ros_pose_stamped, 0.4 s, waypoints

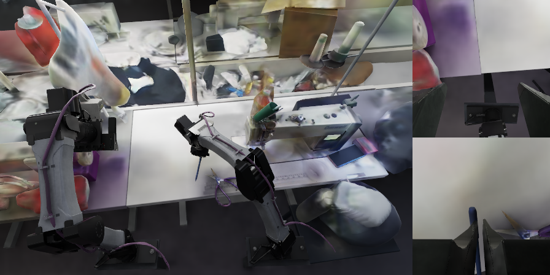R 374 -2 74, 38 -16 -91, -27 -96 6, 6. L 280 326 306, 48 0 -88, 2 -100 1, 87. Camera -89 -13 901, 56 -1 -83, -2 -100 -1
right_pose: {position: {x: 0.3742, y: -0.0018, z: 0.0740}, orientation: {x: 0.970, y: -0.125, z: 0.201, w: 0.057}}
right_gripper: {position: 0.0062}
left_pose: {position: {x: 0.2801, y: 0.3261, z: 0.3061}, orientation: {x: 0.969, y: 0.010, z: 0.249, w: 0.004}}
left_gripper: {position: 0.0870}

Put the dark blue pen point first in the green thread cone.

right_pose: {position: {x: 0.3709, y: -0.0902, z: 0.2315}, orientation: {x: 0.867, y: -0.228, z: 0.437, w: 0.076}}
right_gripper: {position: 0.0000}
left_pose: {position: {x: 0.2802, y: 0.3261, z: 0.3062}, orientation: {x: 0.968, y: 0.010, z: 0.249, w: 0.004}}
